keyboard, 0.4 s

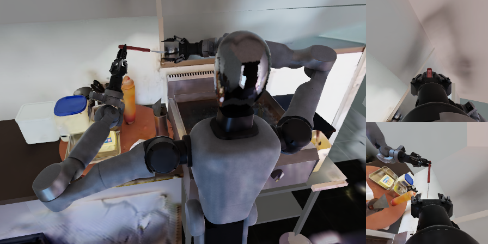R -89 480 1140, -94 17 30, -1 -88 47, 71. L -241 427 1049, 20 -76 62, 64 -38 -67, 21. Camera 881, 0 61 79, 100 0 0

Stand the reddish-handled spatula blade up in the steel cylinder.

R> a2 f1 w4 k1 x1 L> x14
